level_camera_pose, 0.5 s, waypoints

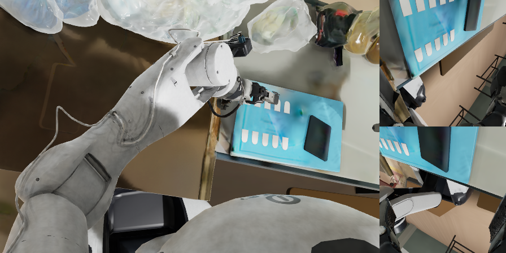R 750 719 160, -54 84 -3, 83 53 -18, 118. L 371 717 229, 75 66 -2, 65 -74 -15, 118. Camera 852, 28 94 20, 96 -29 0
R688680290446584497583553482118 L593679307575566498565426485118

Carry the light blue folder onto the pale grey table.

R688679290446584496583553482120 L593678307575566498565426485120
